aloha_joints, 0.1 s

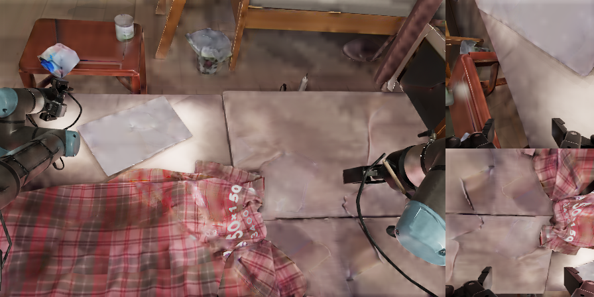R joints 46 -126 111 -95 -71 -42, 376 -422 417, 47 1 -88, -3 100 0, 87. L joints 83 -34 70 -175 -102 -73, 936 328 85, 72 -30 -63, -53 35 -77, 74. Camera -7 1 993, 62 -17 -77, -10 -99 13
[1.450, -0.600, 1.222, -3.063, -1.785, -1.276, 0.84, 0.798, -2.206, 1.937, -1.665, -1.231, -0.735, 1.00]

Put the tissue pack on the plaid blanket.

[1.455, -0.392, 0.947, -3.241, -1.550, -1.563, 0.85, 0.798, -2.206, 1.937, -1.665, -1.231, -0.735, 1.00]
